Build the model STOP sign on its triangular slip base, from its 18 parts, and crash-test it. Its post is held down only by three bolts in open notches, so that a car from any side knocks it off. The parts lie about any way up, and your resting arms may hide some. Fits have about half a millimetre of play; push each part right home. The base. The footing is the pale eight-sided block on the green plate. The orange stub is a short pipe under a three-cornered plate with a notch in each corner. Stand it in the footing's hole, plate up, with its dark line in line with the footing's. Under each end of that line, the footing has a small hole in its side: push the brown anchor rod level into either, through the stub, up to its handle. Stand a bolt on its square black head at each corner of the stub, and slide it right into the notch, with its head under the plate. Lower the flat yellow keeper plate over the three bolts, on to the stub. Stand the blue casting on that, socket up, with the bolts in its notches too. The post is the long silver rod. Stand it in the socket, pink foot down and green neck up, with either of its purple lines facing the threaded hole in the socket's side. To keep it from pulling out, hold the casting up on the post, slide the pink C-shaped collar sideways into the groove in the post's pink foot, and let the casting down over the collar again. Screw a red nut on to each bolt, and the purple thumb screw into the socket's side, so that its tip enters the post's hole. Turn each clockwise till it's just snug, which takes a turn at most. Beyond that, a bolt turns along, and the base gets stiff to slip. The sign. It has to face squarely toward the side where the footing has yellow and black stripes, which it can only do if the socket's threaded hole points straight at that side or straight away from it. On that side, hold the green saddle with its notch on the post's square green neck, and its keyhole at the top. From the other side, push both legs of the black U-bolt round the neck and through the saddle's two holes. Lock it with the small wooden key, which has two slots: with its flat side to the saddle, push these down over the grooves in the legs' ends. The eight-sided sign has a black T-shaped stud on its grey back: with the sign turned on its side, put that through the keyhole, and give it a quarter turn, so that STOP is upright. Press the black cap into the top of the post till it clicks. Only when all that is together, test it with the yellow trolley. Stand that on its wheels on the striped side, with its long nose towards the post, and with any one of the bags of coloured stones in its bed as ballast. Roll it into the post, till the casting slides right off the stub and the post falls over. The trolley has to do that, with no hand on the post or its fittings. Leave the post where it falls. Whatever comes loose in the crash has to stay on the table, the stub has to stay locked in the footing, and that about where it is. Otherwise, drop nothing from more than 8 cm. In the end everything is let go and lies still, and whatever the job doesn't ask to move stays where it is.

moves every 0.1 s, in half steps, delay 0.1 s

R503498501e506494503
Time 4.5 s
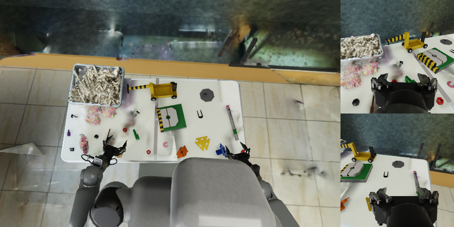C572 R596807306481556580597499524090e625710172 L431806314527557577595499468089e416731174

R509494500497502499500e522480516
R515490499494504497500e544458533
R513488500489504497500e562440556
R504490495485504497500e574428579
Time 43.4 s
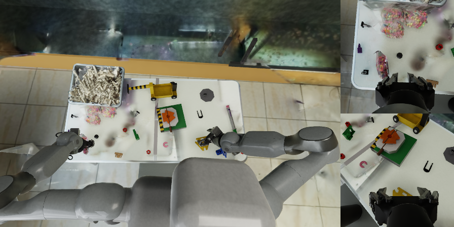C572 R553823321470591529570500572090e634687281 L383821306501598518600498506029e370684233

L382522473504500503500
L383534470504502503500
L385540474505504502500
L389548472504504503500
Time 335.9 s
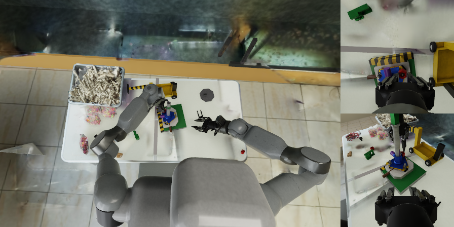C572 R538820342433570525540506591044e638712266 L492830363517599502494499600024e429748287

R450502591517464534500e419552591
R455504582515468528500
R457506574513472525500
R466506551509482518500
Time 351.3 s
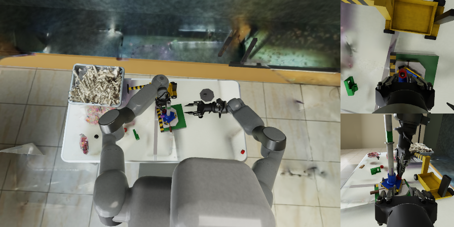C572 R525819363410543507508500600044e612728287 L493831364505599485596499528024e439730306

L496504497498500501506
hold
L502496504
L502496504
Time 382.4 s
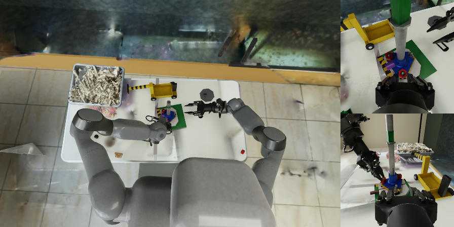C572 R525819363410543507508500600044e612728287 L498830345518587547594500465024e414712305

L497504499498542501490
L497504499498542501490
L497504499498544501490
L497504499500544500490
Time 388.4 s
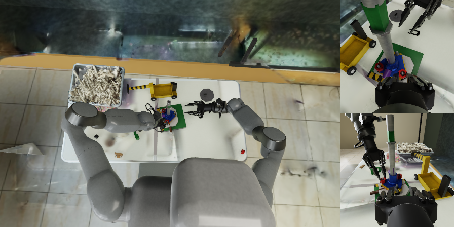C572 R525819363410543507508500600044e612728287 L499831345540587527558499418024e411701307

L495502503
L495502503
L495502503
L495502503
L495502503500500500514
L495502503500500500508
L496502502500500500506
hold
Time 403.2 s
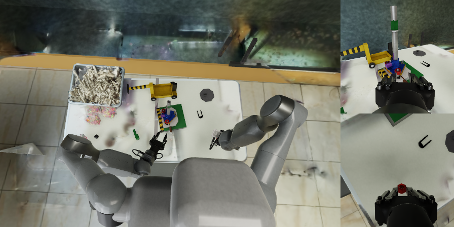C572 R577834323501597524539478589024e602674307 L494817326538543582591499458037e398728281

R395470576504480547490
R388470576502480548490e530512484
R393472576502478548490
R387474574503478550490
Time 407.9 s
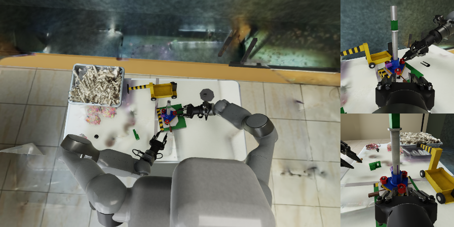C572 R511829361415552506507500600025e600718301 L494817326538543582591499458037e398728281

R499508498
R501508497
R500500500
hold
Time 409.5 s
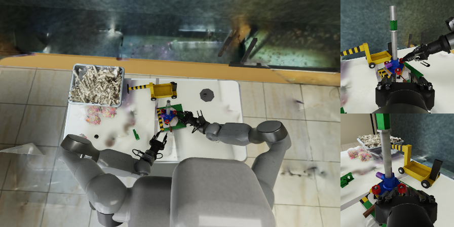C572 R512829361434551555564500577025e611718295 L494817326538543582591499458037e398728281

R497502495496548502490
R495502496498548501490
R495502496498548501490
R495504496499548503490
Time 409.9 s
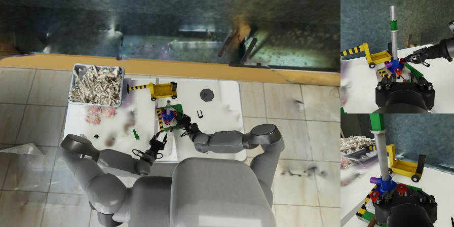C572 R513829360456552574586500551025e607725293 L494817326538543582591499458037e398728281

R493504495499548503490
R490504494498548501490
R487504496497546504490e432564486
R478502493498526505490e459544485
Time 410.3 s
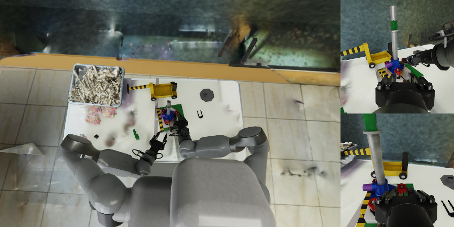C572 R515829360485552584598500518025e597734293 L494817326538543582591499458037e398728281

R483504493499508503490
R494504497
R495502496
R495504496
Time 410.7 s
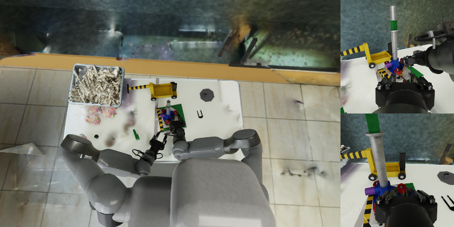C572 R513829359491552585599501510025e592739291 L494817326538543582591499458037e398728281

R495504496
R495502496
R495502496
R495504496498500501514
R495504496498500501506
R496502497498498501505
R502496504
R505496504
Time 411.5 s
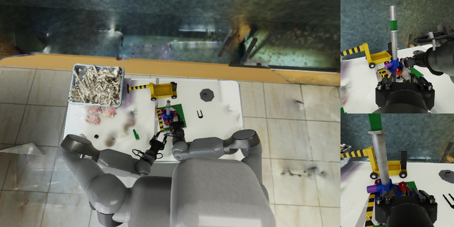C572 R512830358490553584599502511031e592739291 L494817326538543582591499458037e398728281

R504498503
R504490503
R502480504
R501478502
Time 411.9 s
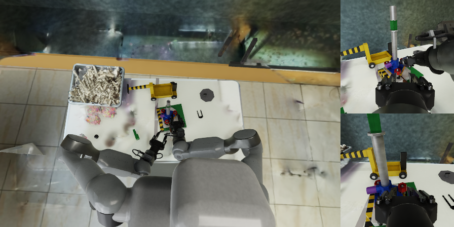C572 R513829358490552585599502511031e593739291 L494817326538543582591499458037e398728281

R501482502
R501490502503474494506e539478498
R500494504507446487506e568452501
R521502505506438481505
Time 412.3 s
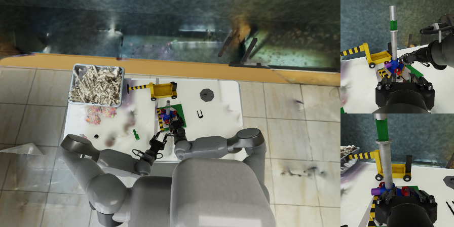C572 R510826358479551583597500525033e597735292 L494817326538543582591499458037e398728281

R522500507505438479500
R520496512505438479500
R519496515502438479500
R521498519501440477500
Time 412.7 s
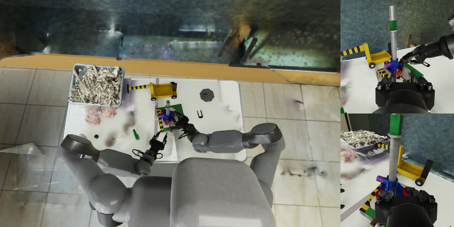C572 R509826358449554566574488567036e609720295 L494817326538543582591499458037e398728281

R519494519501440475500
R514494518499438476500
R511492521497438477500
R508494520495440473500
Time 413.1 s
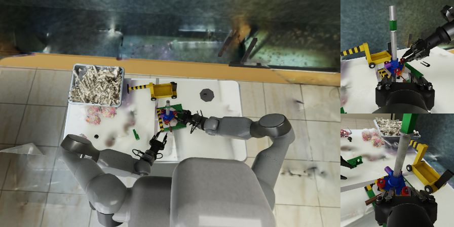C572 R510827358434565537533482592036e609706300 L494817326538543582591499458037e398728281

R504494521495440473500
R498494519491438473500
R498496517490440472500
R493496517490440472500
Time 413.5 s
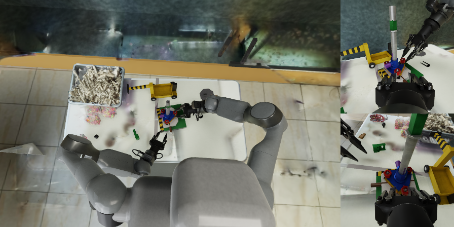C572 R511827358438579501487488598036e597699309 L494817326538543582591499458037e398728281

R491498514488440472500
R489500514494466483500
R487504509499490494500
R498506496
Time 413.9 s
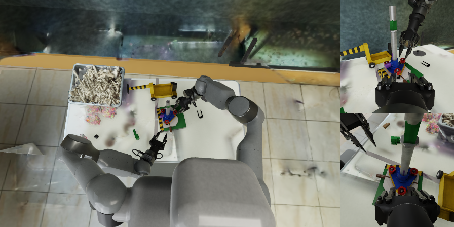C572 R509826360453586479456498590036e579700314 L494817326538543582591499458037e398728281

hold
hold
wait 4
R505506504
R511512508
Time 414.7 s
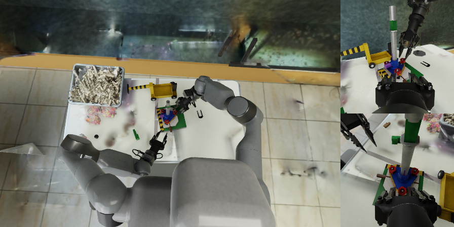C572 R509827360454586478456499590036e578701314 L494817326538543582591499458037e398728281

R508516507
R504516503
R499512498e508518494
R499508498e511516494
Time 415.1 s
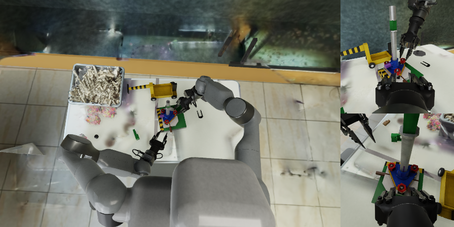C572 R510829361454586478455499590036e577703314 L494817326538543582591499458037e398728281

R496502502501504502464
R502500504500502500464
R501498502500500500473
R499498503501500502476
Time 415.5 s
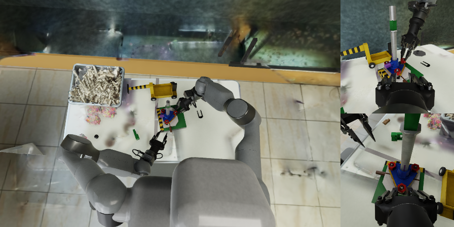C572 R511830361454586479456499590025e578705313 L494817326538543582591499458037e398728281

R496498500501500502476
R499500498500500500476
R500502500500520500490
R500502500500540500490
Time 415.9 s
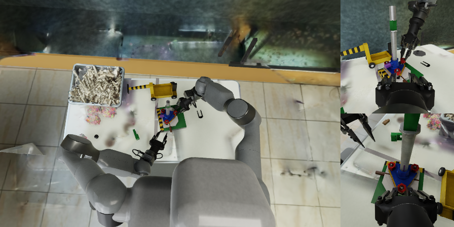C572 R510830362453586480459499591025e580705313 L494817326538543582591499458037e398728281

R504500495498548501490
R505500493498548501490
R505500493498546501490
R504500491498546501490
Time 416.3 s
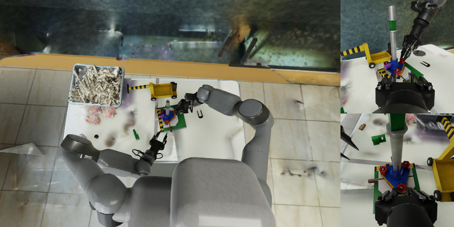C572 R510831363449586497491498600025e590701311 L494817326538543582591499458037e398728281

R504500491498546501490
R502500490498546501490
R502500490498546501490
R499500489496546502490
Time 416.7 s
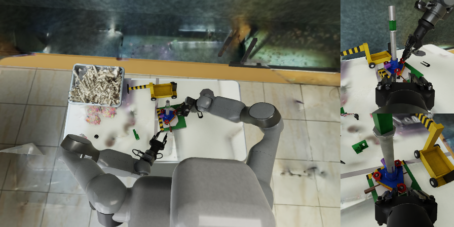C572 R512831363452586514526498597025e599701307 L494817326538543582591499458037e398728281

R499502489496548502490
R498502492499548503490
R496502488499546503490
R496502488498546501490
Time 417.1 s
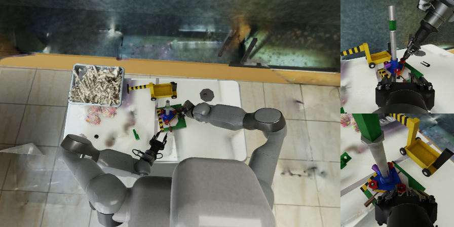C572 R513831362459586530558499582025e604706304 L494817326538543582591499458037e398728281

R494502489496546502490
R492502488496546502490
R493502490498546501490
R487502489499544503490
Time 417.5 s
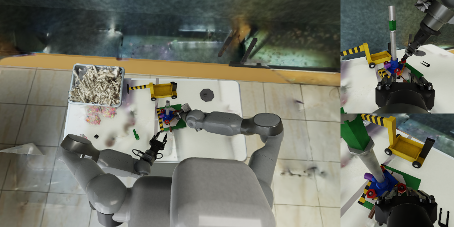C572 R514831362472586542582499557025e604713301 L494817326538543582591499458037e398728281

R488502490499526503490
R488504490498506501490
R495504494
R497504495
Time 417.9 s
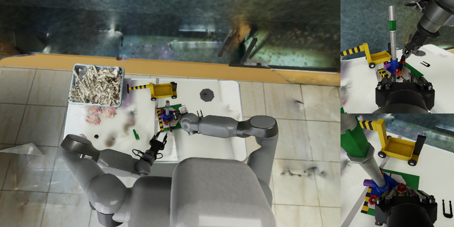C572 R513831361478586546590500543025e602718300 L494817326538543582591499458037e398728281

R499504494
R499504494
R500504496
R500504496
R500504496498500501514
R500504496498500501506
R500504496500500500505
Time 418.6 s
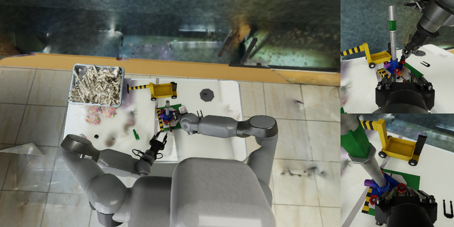C572 R513831360478586545590501544028e602718300 L494817326538543582591499458037e398728281

R502498504
R502496504
R499496503
R499488503
R502480504
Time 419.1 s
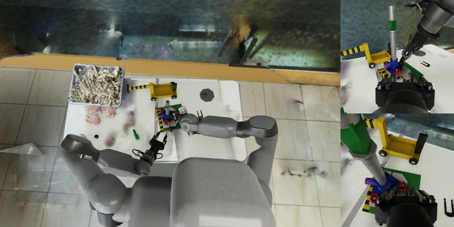C572 R513831359478586545590500544031e602718300 L494817326538543582591499458037e398728281

R502478504
R503478505
R500486504500476500506
R499492503500452500506
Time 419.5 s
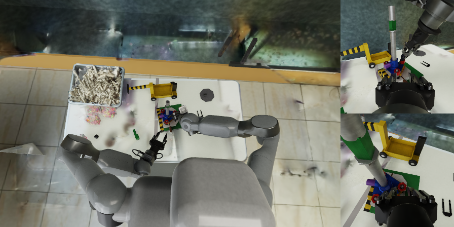C572 R512828359475586544588501547032e603716301 L494817326538543582591499458037e398728281

R517496511504446498500
R521498514504446498500
R520498512503446496500
R516498514503446496500
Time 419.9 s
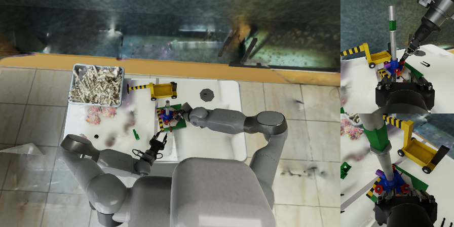C572 R511828359459586531562501578036e606707302 L494817326538543582591499458037e398728281

R512496514503446496500
R509496513504446498500
R507496514504444498500
R507500514503444496500
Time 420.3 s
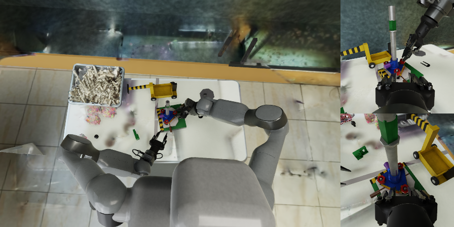C572 R511827359450586513526501597036e603700306 L494817326538543582591499458037e398728281

R504500516503470496500
R503500514502492499500
hold
hold
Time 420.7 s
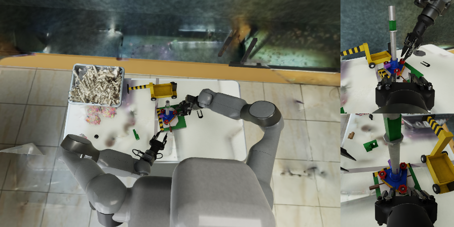C572 R511827361449586504507500600036e598699309 L494817326538543582591499458037e398728281

hold
hold
R501508502500530500500
R500514504500558500500
R495516487496538502500
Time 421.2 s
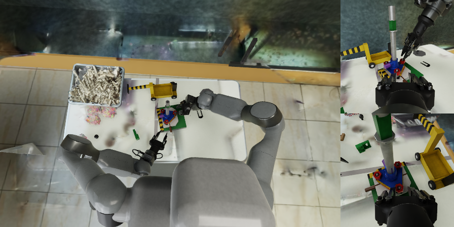C572 R512828364451586513522498598036e599699308 L494817326538543582591499458037e398728281

R494514485496510502500
R498506501
R499504503
R496502502500500500463
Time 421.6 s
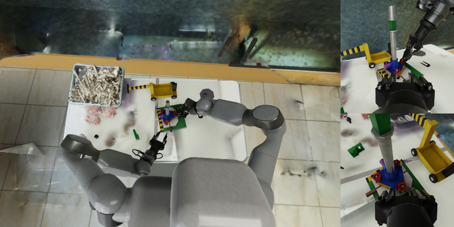C572 R512831361452586516532500595036e602703306 L494817326538543582591499458037e398728281

R497500504501500502463
R496498502501500502473
R498498501500500500475
R498498501500500500475
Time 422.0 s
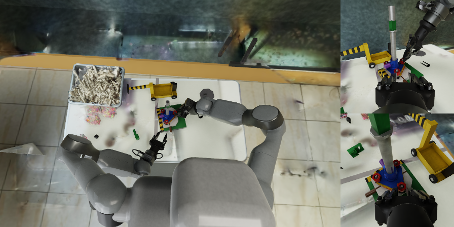C572 R512831361452586516532500595025e601703306 L494817326538543582591499458037e398728281

R498498501500500500475
R498500501500518500490
R498500501500536500490
R495502491499542503490
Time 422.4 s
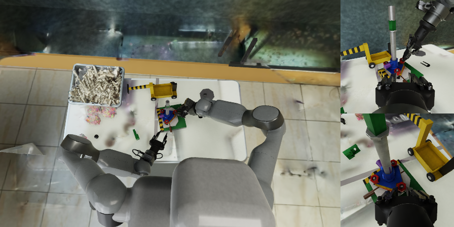C572 R512831363455587521540499591025e602704305 L494817326538543582591499458037e398728281

R495502491499542503490
R497502490498542501490
R497500490498542501490
R495502491498542501490
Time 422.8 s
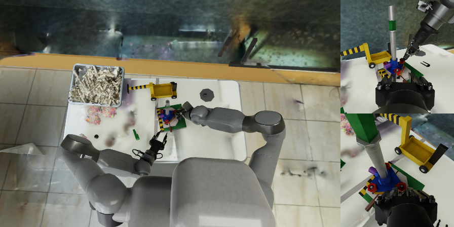C572 R513831362463586535567499574025e605710302 L494817326538543582591499458037e398728281

R493502490498542501490
R491502491499542503490
R487502489497542504490
R488502490496524502490
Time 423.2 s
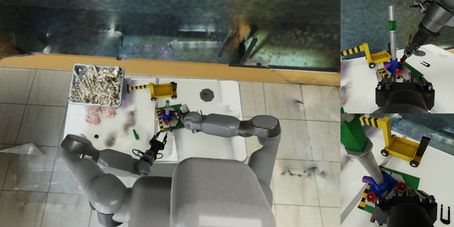C572 R514831362476586545587499549025e603717300 L494817326538543582591499458037e398728281

R488502490
R498502496
R500502496
R500502496
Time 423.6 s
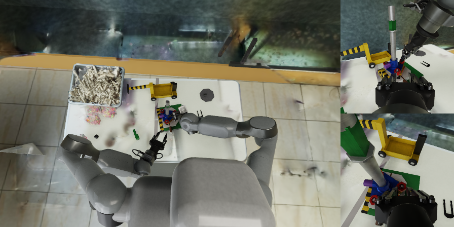C572 R513831361478587545590500543025e602720300 L494817326538543582591499458037e398728281

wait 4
R499502498500500500514
R499500498500500500506
hold
R500498504
R502498504
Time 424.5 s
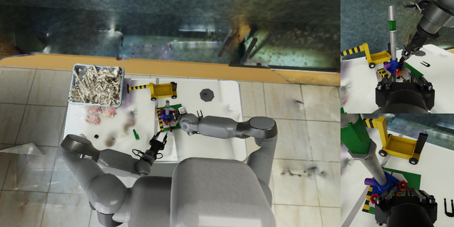C572 R513832360478587545590500543031e602720300 L494817326538543582591499458037e398728281

R502498504
R502490504
R500480504
R501478502
R502480504
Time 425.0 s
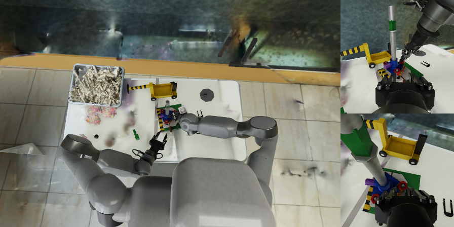C572 R513830360478587545590500544031e602719300 L494817326538543582591499458037e398728281

R502488504500480500506
R500492504500460500506
R514496509502454499500
R517498511504456498500
